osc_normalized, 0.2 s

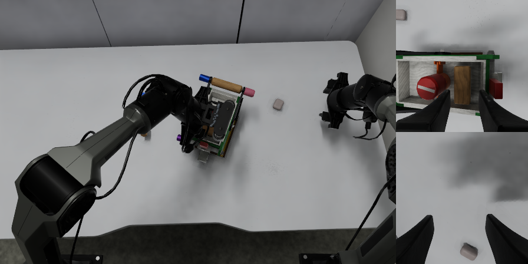R 437 -355 62, 39 3 -92, -91 18 -38, 59. L 338 -12 131, 8 -31 -95, -92 35 -19, 34. Camera 9 2 853, 40 0 -92, -1 -100 -1

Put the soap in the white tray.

[0.019, 0.119, -0.029, 0.174, 0.082, -0.087, -0.19, 0.000, 0.000, 0.000, 0.000, 0.000, 0.000, 0.32]
